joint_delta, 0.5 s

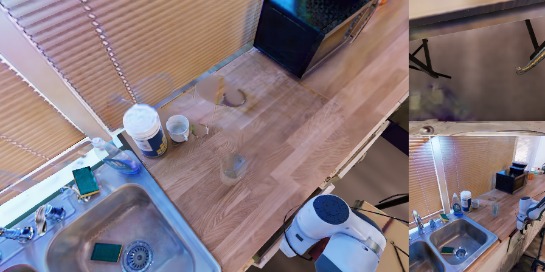R joints 6 -14 -20 -170 -11 147 -127, 272 -59 184, -18 1 -98, 20 98 -2, 72. Camera 511 168 1025, 27 -35 -90, -79 -61 0

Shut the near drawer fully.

R485517511512458560535499
